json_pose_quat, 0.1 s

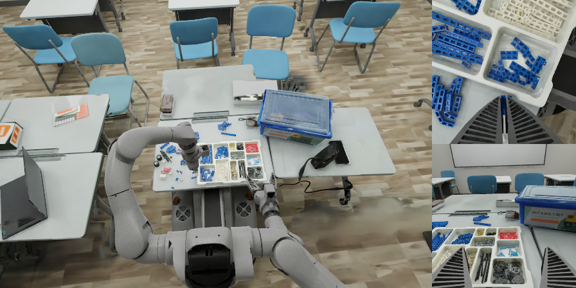R 362 -249 158, 93 2 -37, 2 -100 -3, 119. L 460 84 53, 0 -1 -100, -94 -34 0, 5. Camera -129 -33 1271, 53 -1 -85, -5 -100 -3
{"right": {"position": [0.362, -0.249, 0.158], "rotation": [0.015, -0.827, 0.000, -0.562], "gripper": 0.119}, "left": {"position": [0.460, 0.084, 0.053], "rotation": [0.002, 0.820, -0.573, 0.003], "gripper": 0.005}}

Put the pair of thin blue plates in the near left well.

{"left": {"position": [0.450, 0.053, 0.052], "rotation": [0.003, 0.813, -0.583, -0.002], "gripper": 0.003}}
